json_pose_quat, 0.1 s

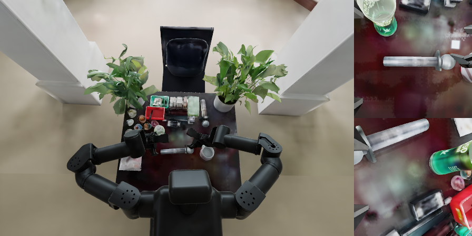R 368 -57 98, 21 47 -86, 90 -43 -2, 79. L 310 171 205, 1 -26 -97, -100 -6 0, 107. Camera 80 42 1339, 35 0 -94, 1 -100 0
{"right": {"position": [0.368, -0.057, 0.098], "rotation": [0.149, -0.815, -0.515, -0.220], "gripper": 0.079}, "left": {"position": [0.310, 0.171, 0.205], "rotation": [0.089, 0.721, -0.681, 0.094], "gripper": 0.107}}

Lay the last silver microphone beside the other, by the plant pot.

{"right": {"position": [0.349, -0.048, 0.101], "rotation": [0.167, -0.777, -0.566, -0.218], "gripper": 0.080}, "left": {"position": [0.309, 0.172, 0.207], "rotation": [0.088, 0.720, -0.682, 0.094]}}
